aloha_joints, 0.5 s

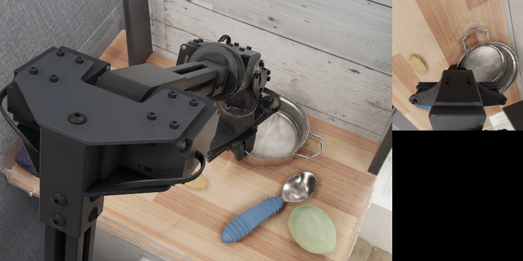R joints 3 22 19 -2 45 -63, 342 8 26, 9 -3 -100, 91 -40 10, 6. Camera -7 -115 606, 50 26 -83, 46 -89 0
[0.049, 0.390, 0.326, -0.039, 0.790, -1.103, 0.11]

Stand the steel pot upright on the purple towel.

[0.067, 0.288, 0.303, -0.038, 0.921, -1.093, 0.00]
